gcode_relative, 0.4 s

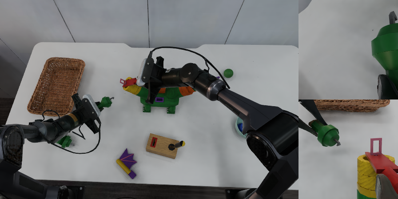R 383 51 223, 30 73 -62, 95 -23 19, 18. L 335 226 104, 67 -43 -61, -74 -50 -45, 22. Camera -3 -1 855, 44 3 -90, 1 -100 -3

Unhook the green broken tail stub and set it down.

T1 G91 G1 X0.0 Y0.0 Z0.0 A0.0 B0.0 C0.0 S0.0
T2 G91 G1 X-75.5 Y-39.9 Z-54.1 A-12.0 B16.9 C-11.3 S0.0
